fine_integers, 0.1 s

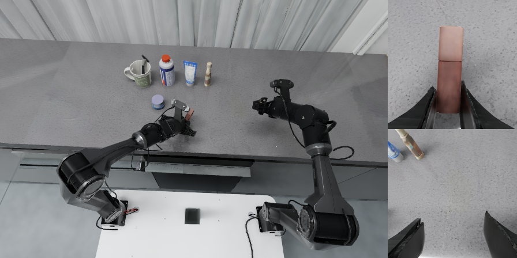R 339 -239 182, 66 28 -69, 14 -96 -25, 55. L 329 46 50, 60 -27 -75, -46 -88 -5, 20. Camera -109 8 795, 48 0 -88, 3 -100 2
33943,-23855,18169,-26522,-588,-10484,5533,32899,4574,5029,27420,-7018,10484,1956

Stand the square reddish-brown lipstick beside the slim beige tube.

34383,-21561,18687,-25803,-970,-9677,5442,34266,1609,5885,25939,-7671,11957,0
